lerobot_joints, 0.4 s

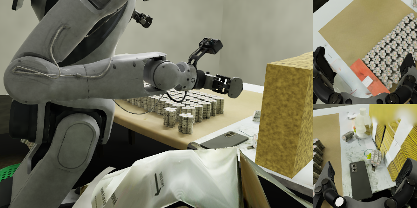R joints -126 -79 97 -136 -79 -4 15, 362 -248 218, 97 12 -23, 13 -99 2, 121. L joints 101 -54 -145 -120 11 -31 -79, 356 450 353, 77 -30 -56, -35 -94 1, 121. Camera -144 -983 439, 33 89 -31, 94 -35 0
{"right_j1.pos": -125.6, "right_j2.pos": -79.1, "right_j3.pos": 96.7, "right_j4.pos": -136.2, "right_j5.pos": -79.0, "right_j6.pos": -4.0, "right_j7.pos": 14.9, "right_grip.pos": 100, "left_j1.pos": 101.3, "left_j2.pos": -53.8, "left_j3.pos": -145.1, "left_j4.pos": -120.3, "left_j5.pos": 11.4, "left_j6.pos": -30.7, "left_j7.pos": -79.3, "left_grip.pos": 100}

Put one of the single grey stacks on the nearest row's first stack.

{"right_j1.pos": -125.6, "right_j2.pos": -79.1, "right_j3.pos": 96.7, "right_j4.pos": -136.2, "right_j5.pos": -79.0, "right_j6.pos": -4.0, "right_j7.pos": 14.9, "right_grip.pos": 100, "left_j1.pos": 105.1, "left_j2.pos": -50.9, "left_j3.pos": -143.1, "left_j4.pos": -120.9, "left_j5.pos": 9.7, "left_j6.pos": -34.8, "left_j7.pos": -77.1, "left_grip.pos": 95}
